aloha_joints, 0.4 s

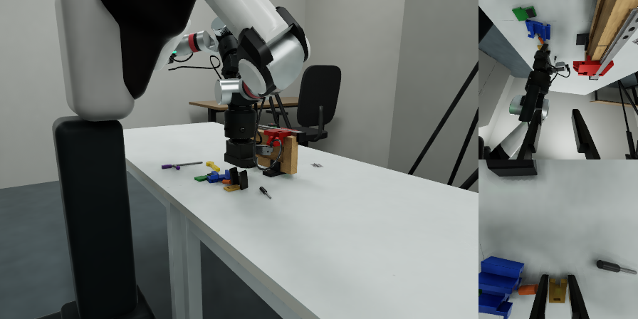R joints -47 -37 68 -105 -32 79 -13, 193 -90 15, 18 1 -98, 8 -100 0, 28. L joints -51 57 -29 -112 98 69 -49, 292 48 276, -12 -57 -82, 99 -1 -14, 40. Camera -296 -916 328, 49 83 -25, 86 -51 0
[-0.883, 0.992, -0.505, -1.947, 1.705, 1.210, -0.851, 0.80, -0.829, -0.647, 1.191, -1.832, -0.567, 1.375, -0.225, 0.55]

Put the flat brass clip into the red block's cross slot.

[-0.883, 0.992, -0.505, -1.947, 1.705, 1.210, -0.851, 0.81, -0.849, -0.685, 1.162, -1.947, -0.603, 1.458, -0.195, 0.34]
